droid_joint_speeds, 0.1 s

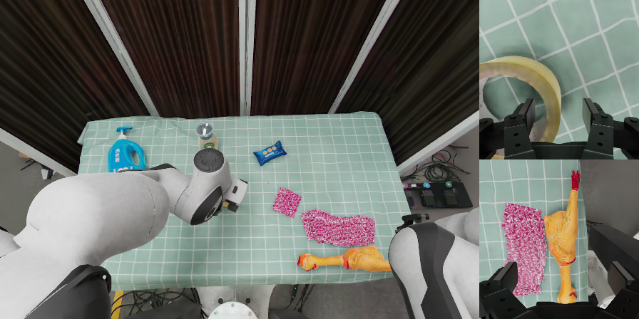R joints -23 -37 -7 -161 -5 125 17, 288 -410 238, 0 0 -100, -100 -5 0, 85. L joints -15 16 -8 -142 4 157 37, 433 60 40, -2 0 -100, -95 31 2, 46. Camera 198 -37 890, 42 5 -90, 8 -100 -2

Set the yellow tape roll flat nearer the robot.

[0.00, 0.00, 0.00, 0.00, 0.00, 0.00, 0.00, 0.00, 0.03, 0.02, -0.03, 0.00, 0.04, 0.01, -0.04, 0.46]
